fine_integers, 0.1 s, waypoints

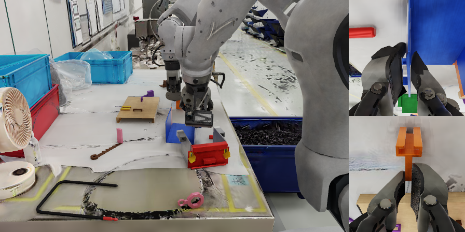R 425 -255 42, -6 -1 -100, 15 99 -2, 6. L 372 -10 55, -4 -28 -96, 99 -14 0, 3. Camera 447 791 400, -2 -93 -38, -100 2 0
42478,-25548,4235,-2274,-30694,186,566,37198,-1003,5509,22151,19274,-3217,320

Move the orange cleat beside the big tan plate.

42413,-25622,4115,-2245,-30679,174,1838,37164,-1075,5520,22107,19230,-3190,0
